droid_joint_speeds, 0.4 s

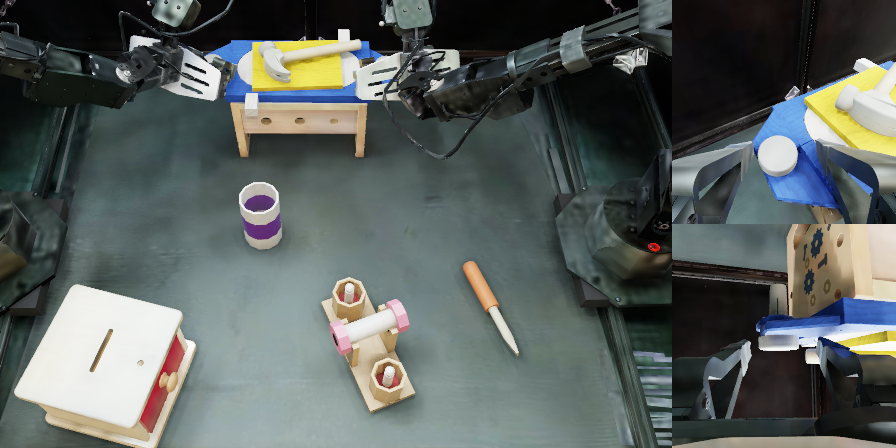R joints -15 3 36 -83 49 121, 255 -113 157, 84 24 -49, -27 96 2, 54. L joints 22 -7 48 -81 -34 59, 260 147 155, 75 -44 -49, -50 -86 1, 54. Camera -500 -11 857, 55 -3 -84, -2 -100 2

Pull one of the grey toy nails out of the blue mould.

[-0.01, 0.00, -0.02, -0.04, 0.00, 0.05, 0.14, 0.00, 0.00, 0.00, 0.00, 0.00, 0.00, 0.14]
